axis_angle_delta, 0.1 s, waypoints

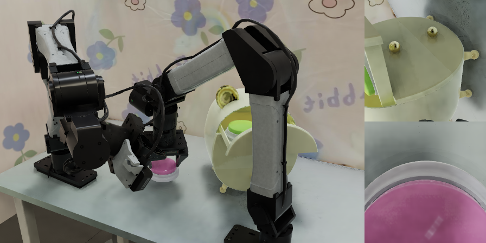R 94 27 79, 24 22 -95, 65 -76 -1, 69. L -77 -85 213, 73 -48 -49, -29 42 -86, 0. Camera -587 -455 549, 78 49 -39, 53 -85 0

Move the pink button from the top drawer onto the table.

right position: -0.6 -0.6 -2.7; rotation: -0.87 0.25 0.44 2.3; gripper: 6.5
left position: 0.0 0.1 0.0; rotation: -0.83 0.56 0.00 0.9
